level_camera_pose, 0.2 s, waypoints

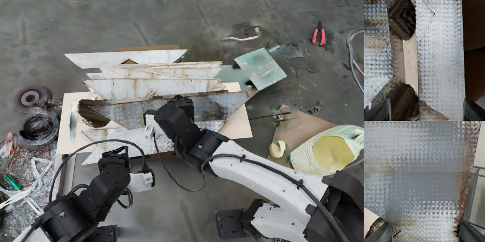R 21 581 294, -10 56 82, -9 -83 55, 55. L -125 617 145, 16 65 74, 4 75 -66, 60. Camera 724, 5 92 39, 100 -6 0
R505645323490556582491417555055 L469654286516565574504575434060

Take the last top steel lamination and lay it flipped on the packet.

R507647322492548587490412547049 L469645288527573563504564424048
